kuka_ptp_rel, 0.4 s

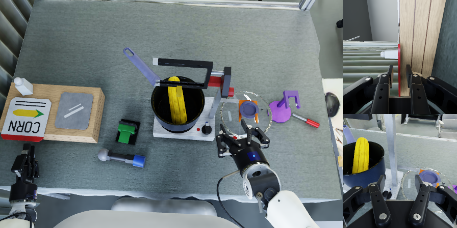R joints 1 -40 31 -125 58 30 36, 392 -202 201, 86 21 -46, 24 -97 0, 61. L joints 10 41 -41 -66 -130 54 -17, 331 430 80, 99 10 -1, -1 1 -100, 26. Camera 122 -36 988, 36 1 -93, 4 -100 0

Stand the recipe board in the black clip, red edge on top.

R: GRIP(62.2)
L: PTP_REL {A1 -0.42, A2 -3.35, A3 6.15, A4 2.56, A5 -0.96, A6 -2.59, A7 5.08}
L: GRIP(25.7)
